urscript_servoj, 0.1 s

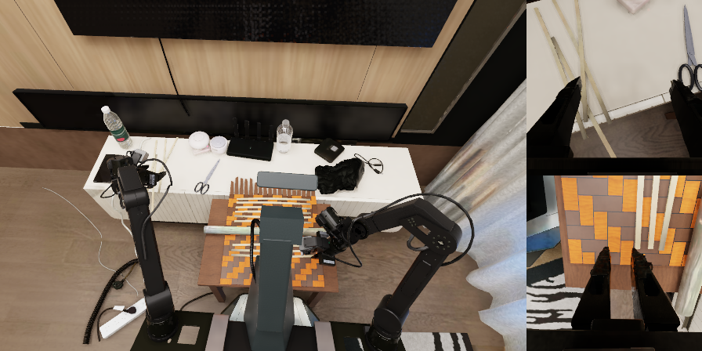R joints 50 81 -37 13 -9 -48, 177 -133 125, -2 38 -92, 100 4 -1, 15. L joints 35 105 -60 -34 -49 15, 470 479 140, 78 -25 -57, -29 -96 1, 79. Camera -147 26 1049, 56 3 -83, 6 -100 1
servoj([0.8754, 1.4201, -0.6463, 0.2184, -0.1487, -0.8395]) # right
rq_move(217) # right
servoj([0.6077, 1.8386, -1.0518, -0.6003, -0.8486, 0.2703]) # left
rq_move(47) # left

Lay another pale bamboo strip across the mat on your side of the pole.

servoj([0.6238, 1.9215, -1.1576, -0.6751, -0.7835, 0.1534]) # left
rq_move(46) # left
